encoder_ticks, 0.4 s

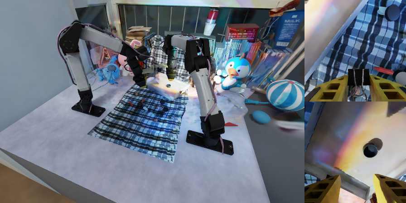R joints 38 135 129 -84 0 -69, 363 -65 92, 0 -1 -100, 96 29 0, 43. L joints -45 93 64 -41 9 25, 232 69 86, 13 -35 -93, -95 -32 -1, 26. Camera -417 -215 532, 73 26 -63, 33 -94 -1
2476,3581,3516,1088,2052,1260,43,1534,3102,2772,1579,2151,2329,26

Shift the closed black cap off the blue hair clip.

2484,3392,3203,1206,2047,1746,43,1790,2931,2625,1563,2123,2243,15
